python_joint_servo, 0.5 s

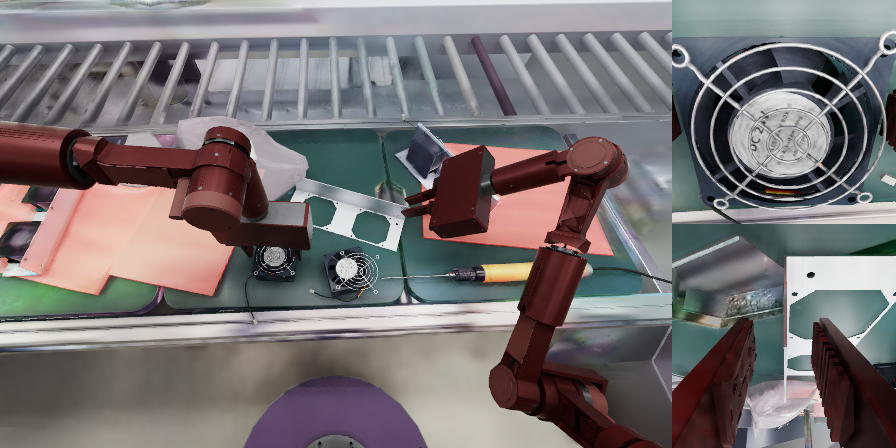R joints 152 -95 -76 -95 31 116 116, 585 -160 60, 21 61 -76, -94 33 0, 25. L joints -30 73 10 -107 -88 81 -86, 490 122 41, 0 0 -100, -6 -100 0, 92. Base. Head 0 62. Camera 259 1 584, 48 0 -88, 0 -100 0
right.servo_j([2.646, -1.659, -1.330, -1.660, 0.546, 2.016, 2.024])
right.gripper.move(0.025)
left.servo_j([-0.523, 1.268, 0.173, -1.869, -1.544, 1.408, -1.505])
left.gripper.move(0.092)
base.move(0.000, 0.000, 0.000)
head.move(0.000, 1.079)

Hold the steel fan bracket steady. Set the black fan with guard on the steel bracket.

right.servo_j([2.635, -1.641, -1.354, -1.649, 0.567, 1.988, 2.032])
right.gripper.move(0.000)
left.servo_j([-0.519, 1.268, 0.175, -1.868, -1.531, 1.407, -1.507])
left.gripper.move(0.069)
base.move(0.000, 0.000, -0.001)
head.move(0.000, 1.077)
